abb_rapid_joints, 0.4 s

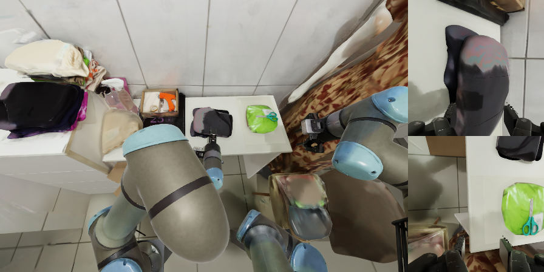R joints 52 -113 122 -111 -81 56, 399 -361 263, 26 0 -96, 96 -4 26, 46. L joints 27 -53 133 -217 -44 56, 529 -46 67, 88 -11 -47, 46 -7 88, 62. Camera 144 48 798, 46 -6 -89, -6 -100 3
T_ROB_R: MoveAbsJ [52.1,-113.3,122.1,-110.9,-81.3,55.9], vmax, fine, tool0;
T_ROB_R: g_MoveTo 45.7;
T_ROB_L: MoveAbsJ [27.0,-52.9,133.2,-217.0,-43.8,56.1], vmax, fine, tool0;
T_ROB_L: g_MoveTo 61.7;

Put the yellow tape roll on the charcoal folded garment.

T_ROB_R: g_MoveTo 45.5;
T_ROB_L: MoveAbsJ [25.4,-60.3,136.4,-206.6,-44.1,46.0], vmax, fine, tool0;
T_ROB_L: g_MoveTo 62.5;
